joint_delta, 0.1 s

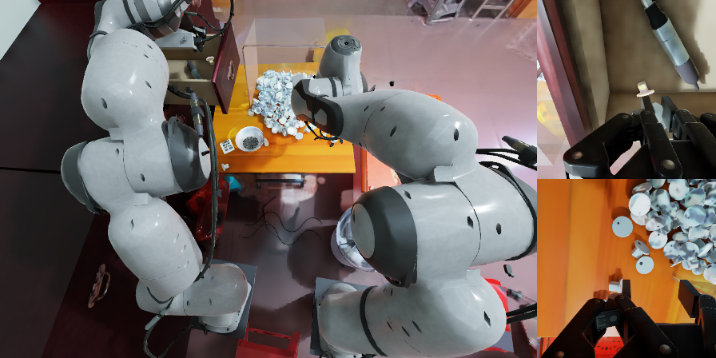R joints 3 15 12 -112 -1 138 88, 630 -38 125, 18 9 -98, 95 26 19, 57. L joints 9 22 10 -80 -12 121 18, 736 400 294, 35 -1 -94, -4 100 -3, 18. Camera 67 0 845, 36 12 -92, 16 -98 -7

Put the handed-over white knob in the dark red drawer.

R534553471532445507601501 L494569508552522478473482
